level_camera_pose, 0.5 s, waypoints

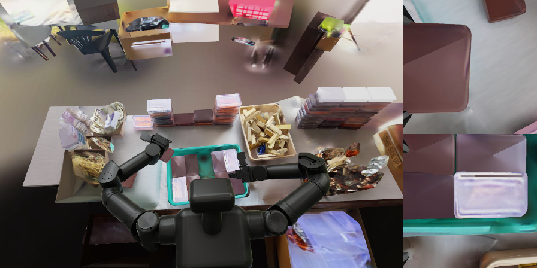R 234 1289 367, -1 97 24, 99 -2 12, 107. L -276 1253 509, -17 98 8, 45 1 89, 91. Camera 1436, -1 89 46, 100 1 0
R558822342499597524599498512107 L431813377483598508545501589091

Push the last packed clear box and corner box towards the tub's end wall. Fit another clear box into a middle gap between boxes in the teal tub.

R575804348499597525599498511107 L458794374486598514572500570074
